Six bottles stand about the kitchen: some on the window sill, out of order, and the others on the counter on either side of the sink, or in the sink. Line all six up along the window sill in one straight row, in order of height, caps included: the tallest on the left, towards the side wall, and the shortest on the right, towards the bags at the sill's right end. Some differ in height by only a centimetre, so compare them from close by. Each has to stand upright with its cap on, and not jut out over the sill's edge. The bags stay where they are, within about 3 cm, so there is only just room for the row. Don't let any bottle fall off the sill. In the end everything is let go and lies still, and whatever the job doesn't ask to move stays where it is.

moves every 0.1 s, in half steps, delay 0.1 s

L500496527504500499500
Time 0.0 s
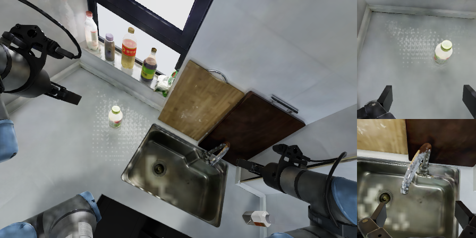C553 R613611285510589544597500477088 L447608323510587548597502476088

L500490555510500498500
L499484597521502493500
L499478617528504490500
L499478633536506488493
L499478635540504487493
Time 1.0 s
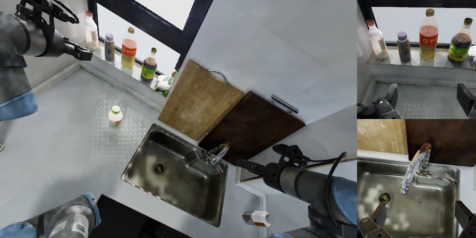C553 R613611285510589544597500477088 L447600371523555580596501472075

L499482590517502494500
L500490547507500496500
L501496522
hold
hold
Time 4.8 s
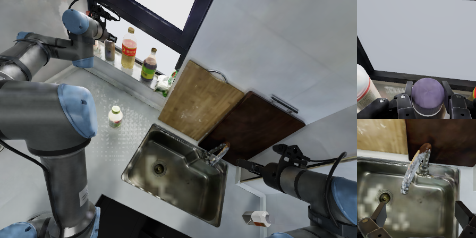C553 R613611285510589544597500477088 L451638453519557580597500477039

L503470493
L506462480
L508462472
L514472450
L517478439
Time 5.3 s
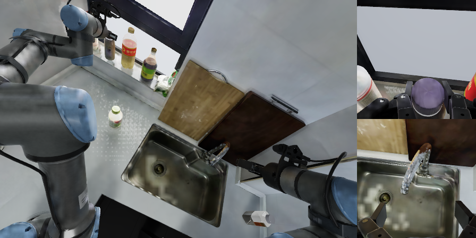C553 R613611285510589544597500477088 L452633449519557580597500477039

L523488425
L524492423
L525502425
L522504432
L524516440
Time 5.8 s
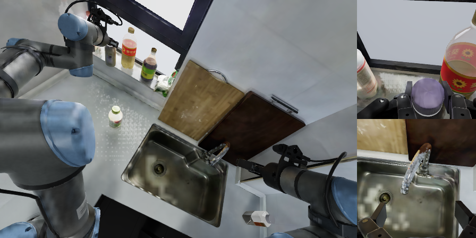C553 R613611285510589544597500477088 L457632432519557580597500477039

L524522443
L532534448
L532540450
L540552450
L542560450
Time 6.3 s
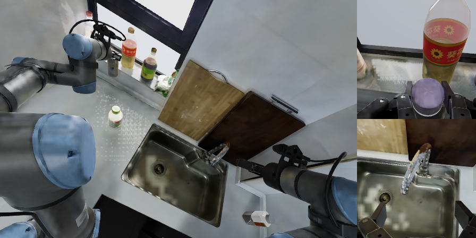C553 R613611285510589544597500477088 L463640421519557580597500477039

L552576448
L557586444
L557594444
L554594447
L540584460
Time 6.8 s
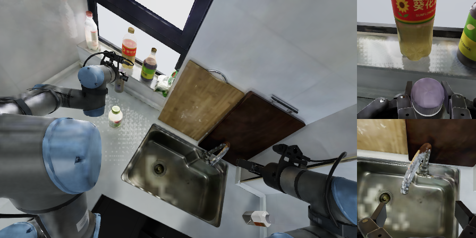C553 R613611285510589544597500477088 L475658409519557580597500477039

L534576468
L518560482
L513550487
L505534497
L503526497
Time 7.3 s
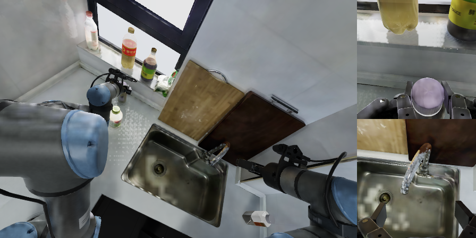C553 R613611285510589544597500477088 L481673403519557580597500477039

L500514500
L500506498
hold
hold
L500502500498500500521
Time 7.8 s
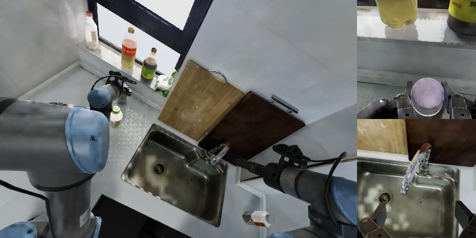C553 R613611285510589544597500477088 L481675403519557580597500477039

L500500500498500500521
L497488484498500500521
L493472469502500500513
L488460466
L485456477500498500500
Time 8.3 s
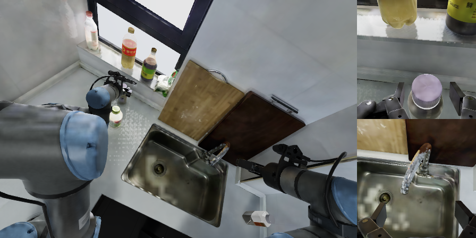C553 R613611285510589544597500477088 L480672400519557580597500477060

L479452496498496500500
L475450506498494500500
L461442527500492500500
L451434537500490500500
L433424558498486500500
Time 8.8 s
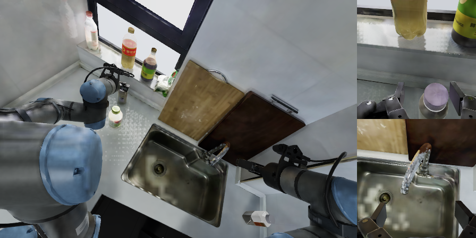C553 R613611285510589544597500477088 L473660401515558580598500482060

L425416568496484501500
L417410580496482501495
L418412582496482501495
L418414582498480500494
L418418582496480501500
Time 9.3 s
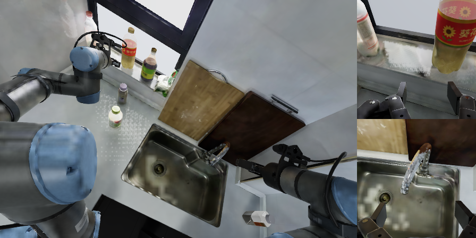C553 R613611285510589544597500477088 L457643416505561579600500494054

L416416582496480501500
L416416584496480499500
L416418584496480499500
L416420584496482499500
L425432578496486501500
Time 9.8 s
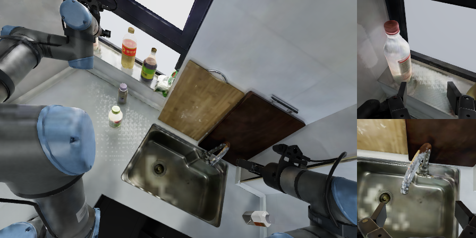C553 R613611285510589544597500477088 L437622437492563577599500511054

L433446570498488500500
L450468562498490500495
L457480556500492500495
L472502549
L481514543
